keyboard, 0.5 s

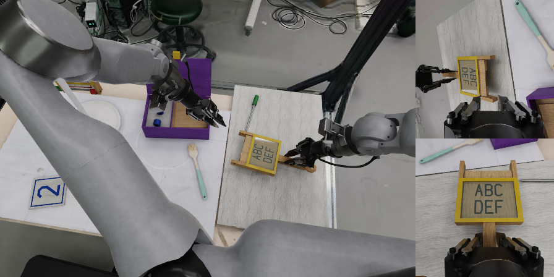R 254 828 357, -50 86 13, 28 1 96, 22. L 38 733 434, 63 76 -16, -71 65 25, 30. Camera 872, 0 88 47, 100 0 0

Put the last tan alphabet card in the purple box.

R> a5 r29 w38 i1 q12 j11 x22 L> a18 r7 w8 k6 q15 l11 x7
